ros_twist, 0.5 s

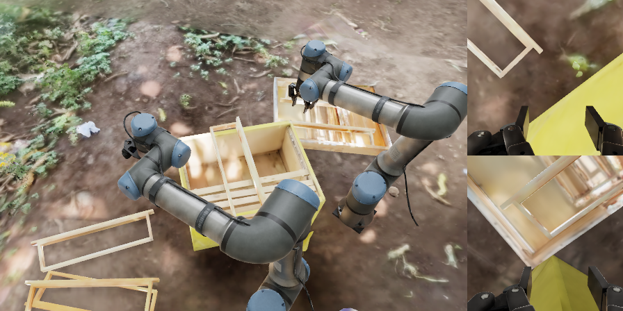R 429 -426 259, 3 2 -100, -100 -2 -3, 56. L 569 253 283, 6 1 -100, 30 -95 1, 57. Camera -124 580 1349, 42 -44 -79, -73 -69 0

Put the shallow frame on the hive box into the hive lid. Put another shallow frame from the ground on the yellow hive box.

right_twist: {linear: {x: -0.035, y: 0.258, z: 0.083}, angular: {x: -0.07, y: -0.05, z: 0.71}}
right_gripper: {position: 0.056}
left_twist: {linear: {x: 0.132, y: 0.210, z: -0.116}, angular: {x: -0.04, y: 0.01, z: 0.64}}
left_gripper: {position: 0.056}
